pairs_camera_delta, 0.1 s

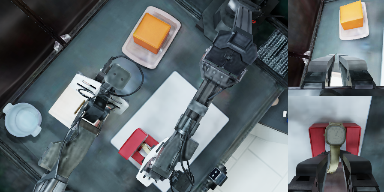R 27 204 760, -4 15 99, -64 76 -14, 9. L -108 -58 643, 9 -61 79, 81 51 30, 2. Camera 848, 0 -10 -100

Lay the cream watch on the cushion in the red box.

R: position x=-5 y=-1 z=+5 rotation rx=-0.7 ry=+0.0 rz=-0.1 grip=-6 | L: position x=+0 y=+0 z=+0 rotation rx=-0.1 ry=+0.0 rz=+0.0 grip=+1
